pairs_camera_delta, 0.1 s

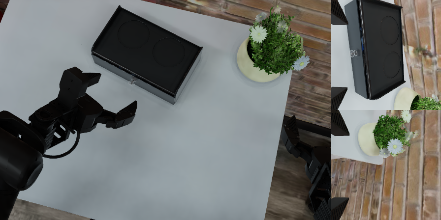R 340 19 909, 10 -63 77, 99 13 -2, 108. L -108 -52 981, 50 -37 78, 78 59 -22, 108. Camera 1010, 0 -27 -96

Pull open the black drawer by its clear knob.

L: position x=+0 y=+0 z=+5 rotation rx=-2.0 ry=-2.4 rz=-0.4 grip=-15
